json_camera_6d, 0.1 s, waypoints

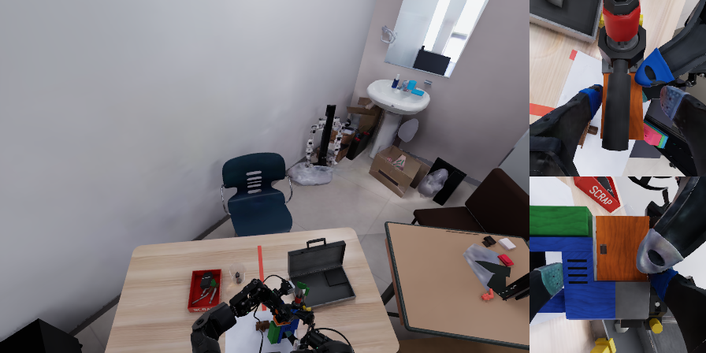R 97 575 1042, -78 -27 56, 20 -96 -18, 84. L 90 540 1039, 59 66 47, 39 28 -88, 61. Camera 1256, -1 -70 -71
{"right": {"position": [0.097, 0.575, 1.042], "rotation": [-0.590, 0.028, -0.807, 0.200, -0.963, -0.180], "gripper": 0.084}, "left": {"position": [0.090, 0.540, 1.039], "rotation": [0.707, -0.701, 0.091, 0.388, 0.277, -0.879], "gripper": 0.061}}

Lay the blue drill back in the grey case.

{"right": {"position": [0.097, 0.568, 1.039], "rotation": [-0.585, 0.040, -0.810, 0.225, -0.952, -0.209], "gripper": 0.065}, "left": {"position": [0.082, 0.542, 1.044], "rotation": [0.715, -0.692, 0.101, 0.404, 0.290, -0.868], "gripper": 0.062}}
